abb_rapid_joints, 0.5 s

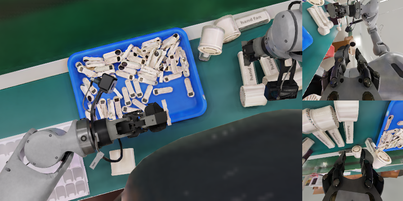R joints 12 -26 -28 -111 -152 -48 -40, 373 -272 129, 12 7 -99, 14 99 9, 44. L joints 72 -48 -44 -101 -33 -23 -47, 272 -5 236, 0 -100 5, -15 5 99, 14. Camera 183 42 1022, 16 -4 -99, -26 -96 0
T_ROB_R: MoveAbsJ [12.0,-25.5,-28.0,-111.1,-152.4,-48.2,-40.3], vmax, fine, tool0;
T_ROB_R: g_MoveTo 44.4;
T_ROB_L: MoveAbsJ [72.3,-47.8,-43.8,-101.5,-32.5,-23.4,-46.8], vmax, fine, tool0;
T_ROB_L: g_MoveTo 14.3;

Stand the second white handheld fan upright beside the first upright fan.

T_ROB_R: MoveAbsJ [6.5,-31.5,-28.3,-105.0,-152.7,-50.7,-36.8], vmax, fine, tool0;
T_ROB_R: g_MoveTo 45.4;
T_ROB_L: g_MoveTo 0.0;
